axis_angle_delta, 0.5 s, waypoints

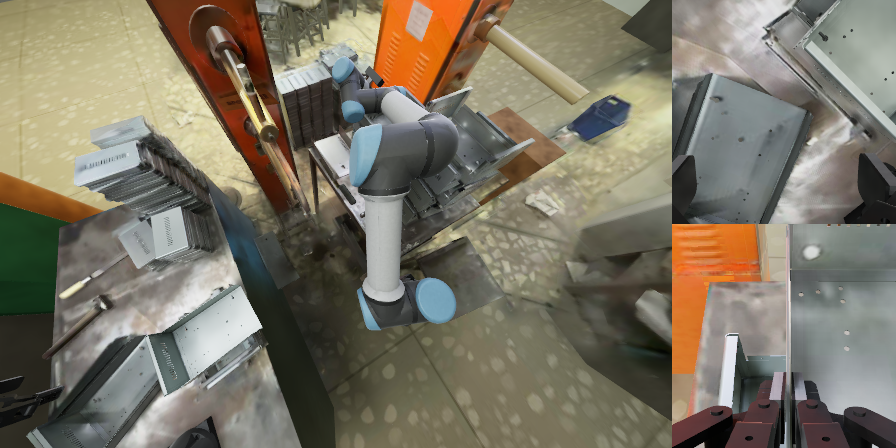R 738 -779 177, -6 -67 -74, -100 7 1, 3. L 328 410 326, 0 -2 -100, -66 -75 1, 85. Camera 151 -182 792, 31 -20 -93, -53 -85 0

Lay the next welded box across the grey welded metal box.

right position: 0.0 0.2 -1.9; gripper: 0.0
left position: 0.0 0.0 0.0
